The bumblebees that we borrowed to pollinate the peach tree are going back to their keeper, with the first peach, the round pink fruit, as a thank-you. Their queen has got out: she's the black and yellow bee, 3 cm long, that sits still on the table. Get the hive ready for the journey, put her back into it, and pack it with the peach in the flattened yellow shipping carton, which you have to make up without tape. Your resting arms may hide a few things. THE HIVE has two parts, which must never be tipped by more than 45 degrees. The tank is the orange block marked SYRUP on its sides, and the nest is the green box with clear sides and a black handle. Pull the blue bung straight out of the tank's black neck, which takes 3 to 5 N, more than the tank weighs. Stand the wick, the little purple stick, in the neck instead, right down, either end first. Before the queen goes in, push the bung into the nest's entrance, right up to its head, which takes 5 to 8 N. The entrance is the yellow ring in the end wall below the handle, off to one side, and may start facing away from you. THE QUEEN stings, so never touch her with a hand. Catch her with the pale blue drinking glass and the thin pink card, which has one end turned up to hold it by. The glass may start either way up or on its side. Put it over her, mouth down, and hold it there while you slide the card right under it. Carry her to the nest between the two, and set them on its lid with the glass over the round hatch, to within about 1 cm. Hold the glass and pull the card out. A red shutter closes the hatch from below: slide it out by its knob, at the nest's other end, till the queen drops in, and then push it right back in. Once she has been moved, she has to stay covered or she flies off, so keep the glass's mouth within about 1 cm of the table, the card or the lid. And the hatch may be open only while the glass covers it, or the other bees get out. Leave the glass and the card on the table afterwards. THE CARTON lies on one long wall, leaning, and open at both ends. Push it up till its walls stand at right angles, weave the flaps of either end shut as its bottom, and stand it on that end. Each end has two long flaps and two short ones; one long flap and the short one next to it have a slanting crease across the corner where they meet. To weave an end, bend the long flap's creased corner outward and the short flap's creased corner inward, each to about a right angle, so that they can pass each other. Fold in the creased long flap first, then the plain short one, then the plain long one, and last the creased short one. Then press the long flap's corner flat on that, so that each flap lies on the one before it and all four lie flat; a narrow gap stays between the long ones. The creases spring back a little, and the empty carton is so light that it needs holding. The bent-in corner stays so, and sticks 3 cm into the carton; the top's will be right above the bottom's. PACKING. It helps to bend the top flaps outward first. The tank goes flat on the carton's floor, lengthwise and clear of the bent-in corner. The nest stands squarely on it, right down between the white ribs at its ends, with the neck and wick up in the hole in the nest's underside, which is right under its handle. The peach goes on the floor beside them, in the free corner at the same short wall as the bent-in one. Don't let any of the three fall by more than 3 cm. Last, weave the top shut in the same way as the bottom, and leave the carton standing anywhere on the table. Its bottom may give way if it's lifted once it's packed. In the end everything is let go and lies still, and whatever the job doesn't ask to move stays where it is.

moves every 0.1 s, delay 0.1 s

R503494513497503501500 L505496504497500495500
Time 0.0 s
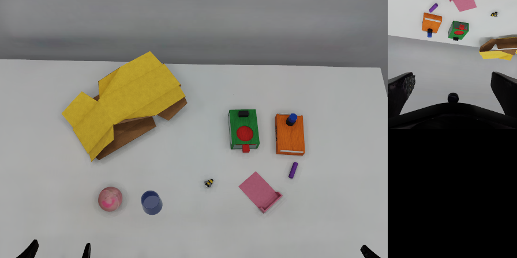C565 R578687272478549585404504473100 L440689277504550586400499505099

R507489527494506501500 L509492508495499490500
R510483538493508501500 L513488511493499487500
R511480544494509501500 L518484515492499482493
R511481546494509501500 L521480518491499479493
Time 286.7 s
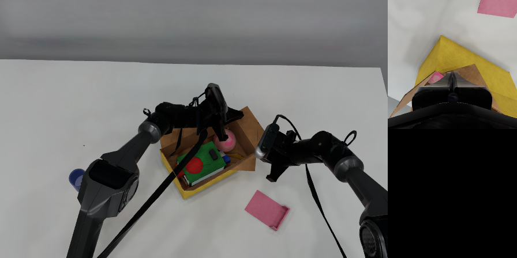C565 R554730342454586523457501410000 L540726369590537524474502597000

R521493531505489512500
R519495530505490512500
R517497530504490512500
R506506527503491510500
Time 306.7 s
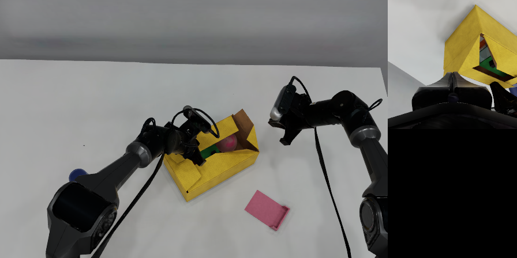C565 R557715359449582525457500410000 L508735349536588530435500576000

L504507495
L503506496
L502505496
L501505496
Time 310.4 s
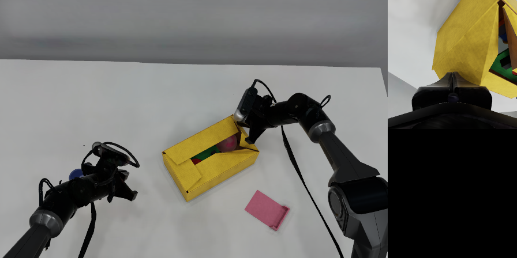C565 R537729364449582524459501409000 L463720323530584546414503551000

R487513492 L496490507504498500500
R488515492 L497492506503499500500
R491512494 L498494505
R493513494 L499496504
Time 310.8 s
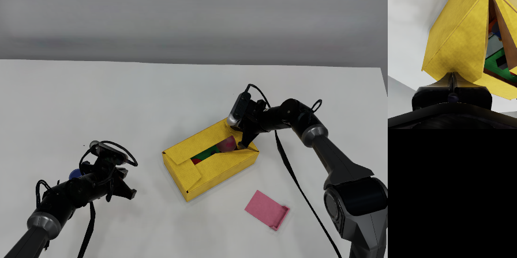C565 R533731363449582525458501409000 L463718324530583548413502550000

R495514495 L499498502
R496516495
R496518495
R496520495
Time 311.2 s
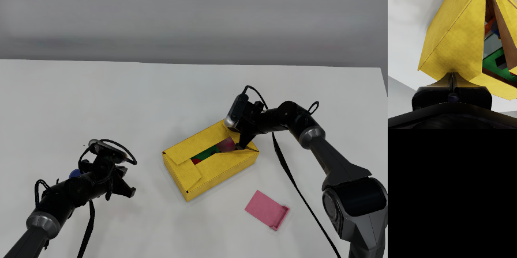C565 R532732362448582526458502409000 L462717325530582549413502550000

R496521494
R497519494
R498518494
R499517494497499499500
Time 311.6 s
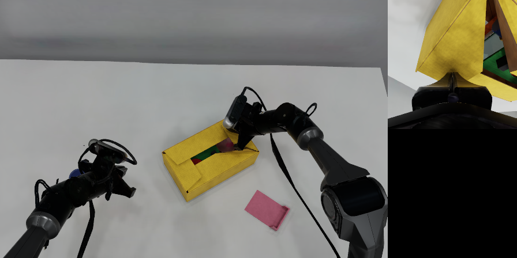C565 R531733362448581527458503409000 L462717325530582549413501550000

R499517494497499499500
R499517493497499499500
R499517493497499499500
R499515494497499499500
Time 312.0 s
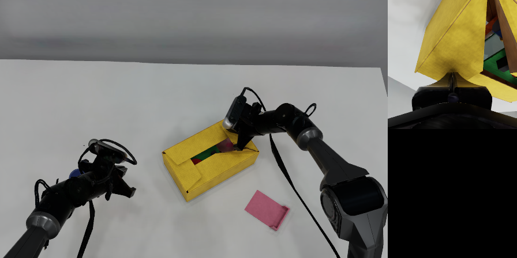C565 R530735362448581527458502409000 L462717325529582549413501550000

R500511495497499499500
R501506496
R501503498
R501503499
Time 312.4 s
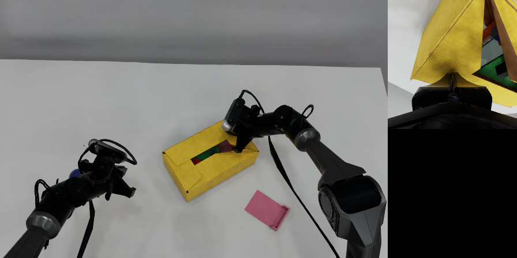C565 R530737362448582525458502409000 L462717325529582549413501550000

R501502499
R501502499
R501502499
R501502499
R501502499
R501502499
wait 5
R503489494500503500500
R507476490499506500500
R510471482499512500500
R510465481501518500500
R509460483504522501500
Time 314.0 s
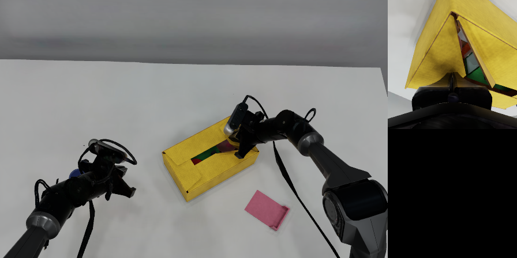C565 R534736353453585523451496413000 L462717325529582549413501550000

R508456487507525502500
R508455489507525502500
R509456489507525502500
R510457489507525502500
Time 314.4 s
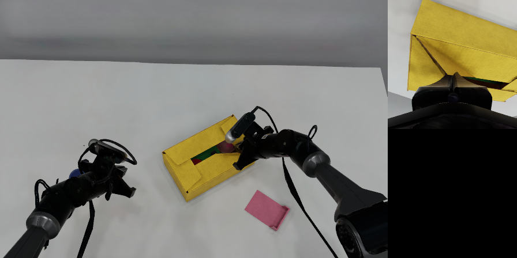C565 R536730345461587531433496426000 L462717325529582549413501550000

R510458489508526503500
R508463491508524503500
R506468494508522504500
R502482499508519504500
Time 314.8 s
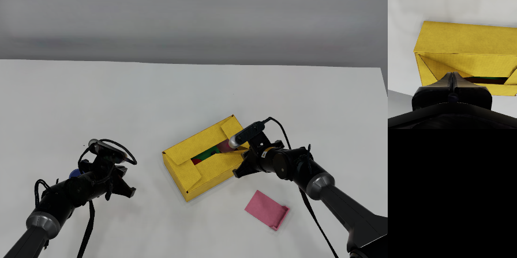C565 R540725338474588540417500445000 L462717325529582549413501550000

R500494502508517505500
R496507507508513505500
R493516511508509505500
R491519513507506505500
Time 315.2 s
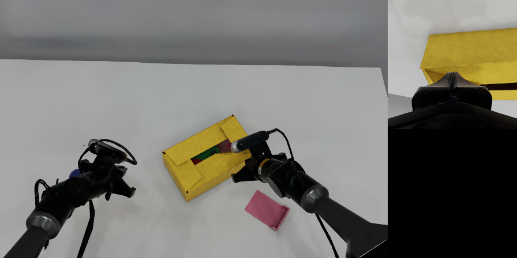C565 R542729335483588545408503460000 L462717325529582549413501550000

R491507512506504506500
R490493511506502506500
R489480521506500506500
R488474531506500506500
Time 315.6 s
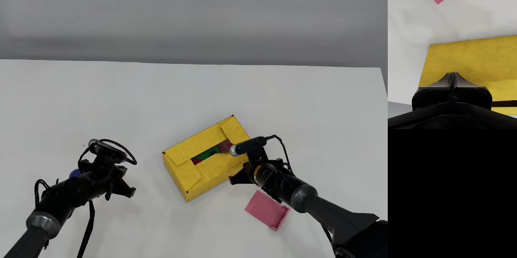C565 R543737336486587547407504465000 L462717325529582549413501550000

R489474538506500506500
R491476539505501505500
R494480529505501504500
R494485526505501504500
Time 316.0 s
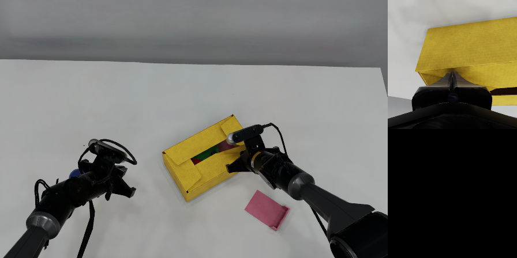C565 R541736344484587547407503464000 L462717325529582549413501550000

R494487525506501505500
R494488526506501505500
R495486523506501505500
R496489520505501505500
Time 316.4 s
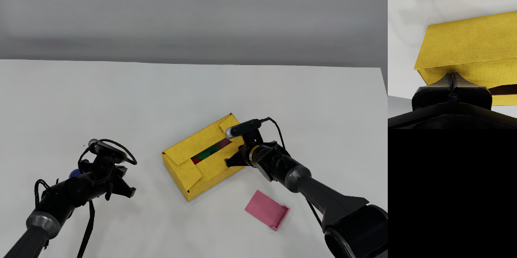C565 R540737348484587547407503463000 L462717325529582549413501550000

R496492517505501504500
R497494516505502504500
R497497516504502504500
R497499515504502504500
